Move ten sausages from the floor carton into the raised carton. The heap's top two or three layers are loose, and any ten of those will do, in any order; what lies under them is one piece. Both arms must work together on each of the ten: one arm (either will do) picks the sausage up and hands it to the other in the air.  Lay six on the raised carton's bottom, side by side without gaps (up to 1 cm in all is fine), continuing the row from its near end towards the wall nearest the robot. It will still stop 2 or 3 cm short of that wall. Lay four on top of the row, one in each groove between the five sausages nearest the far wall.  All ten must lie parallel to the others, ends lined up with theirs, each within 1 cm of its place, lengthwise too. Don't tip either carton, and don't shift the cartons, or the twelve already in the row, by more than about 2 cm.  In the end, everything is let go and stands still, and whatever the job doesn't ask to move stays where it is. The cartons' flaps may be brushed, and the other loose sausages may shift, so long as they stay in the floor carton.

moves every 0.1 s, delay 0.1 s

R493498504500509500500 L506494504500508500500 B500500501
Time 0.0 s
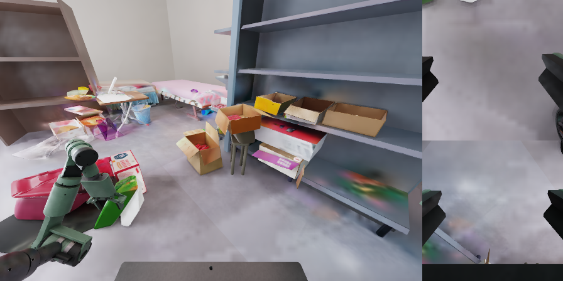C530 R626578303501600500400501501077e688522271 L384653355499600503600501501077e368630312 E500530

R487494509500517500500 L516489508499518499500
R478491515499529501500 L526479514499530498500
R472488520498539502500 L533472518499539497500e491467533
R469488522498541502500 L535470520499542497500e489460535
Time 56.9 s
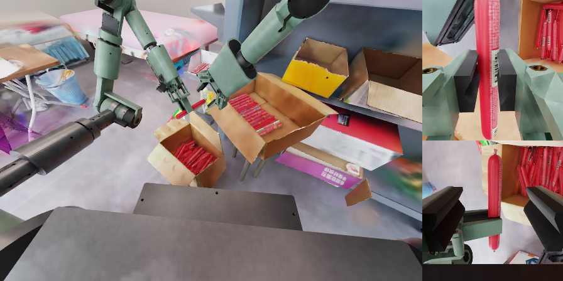C552 R490576356455579542556562445041e588467296 L476586352545579458442562553014e407580352 E505552

R483529512
R487524509
R491516506
R496508504500500500470
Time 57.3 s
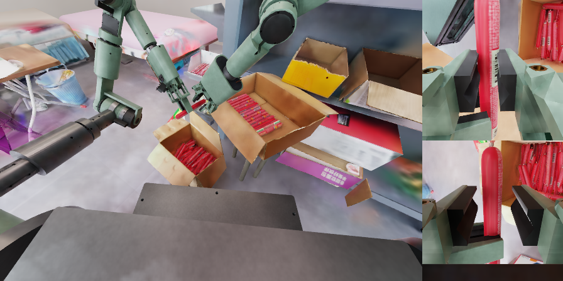C552 R484585361455579542556562444029e580472300 L476586352545579458442562553014e407580352 E505552

R499503501500500500470
R500500500500500500480
R500500500500500500486
R500500500500500500486
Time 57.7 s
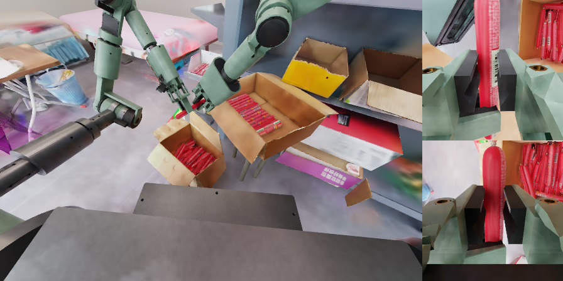C552 R484586361455579542556562445014e578473301 L476586352545579458442562553014e407579352 E505552

R500500500500500500487
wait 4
L499499500500500500540
L499498501500500500540
L490493509500500500540
L482489517501500500538
R507492497 L479502517504499504524
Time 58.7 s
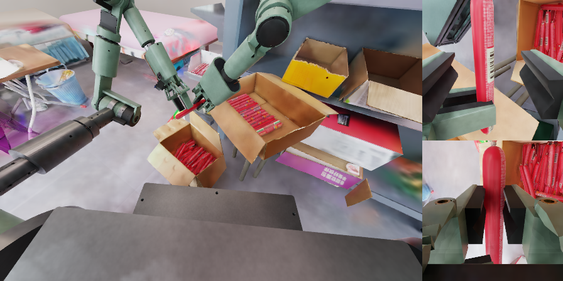C552 R484586361455579542556562445014e579472301 L473585355545579458442562554057e405578353 E505552

R514483494500501499490 L480517513507499507514
R533478496498505495490 L485541505511500512500
R547477497495508490490 L490559499514500515500
R557483501494511487490 L492567496515500517500
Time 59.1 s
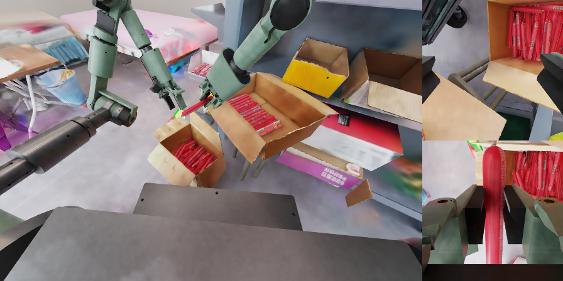C552 R494580359462582542557557441014e585469298 L466595359534589469435546560075e402580353 E505552

R560491504493513485490 L491568496515500517500
R562494500494511486490 L491567495515500516500
R561493494495509490490 L492566495515499516500
R562492490496507491490e519486480 L494550496511499512500
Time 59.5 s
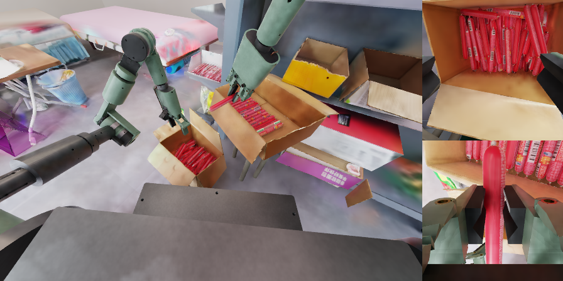C552 R519576359486591538556539427014e592465294 L462623358511599491427514567075e402593346 E505552

R561492489497507492490e519486478 L495534497507500509500
R558500483497508492490 L498516499503500504500
R556508478496508491490 L500505499
R541521470496507493490
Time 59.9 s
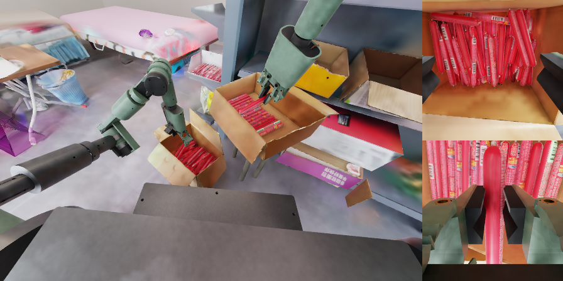C552 R544576353501594534552528419014e599460286 L460636356500600499427500568075e403599342 E505552

R529531466497506494490
R516528472498503496490
R507520481499502497490
R502510491e489499495
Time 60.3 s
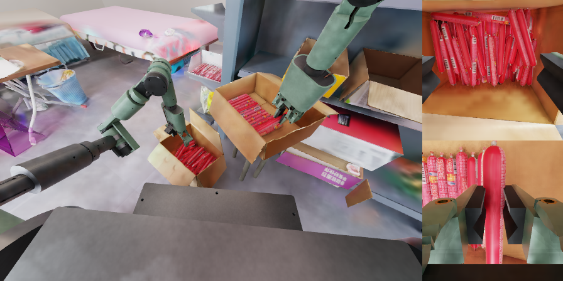C552 R555586341511595529547521414014e597458283 L460636356500600500427500568075e403599342 E505552

R501503498
hold
hold
hold
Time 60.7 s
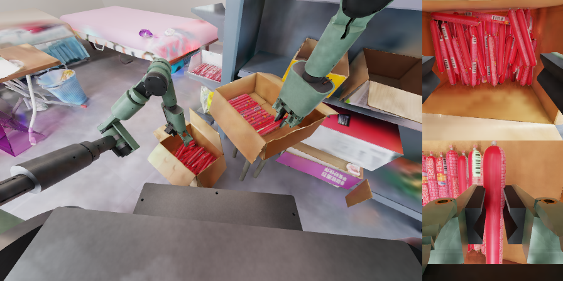C552 R556588339512595529547520414014e594458282 L460636356500600500427500568075e403599342 E505552

R501508501 L503513505501499500493
R502515502 L505525509501497500493
R503517502 L508544513501496500485
R503517503500499500490 L511558517501496499491
R503513502 L509564516501497499494
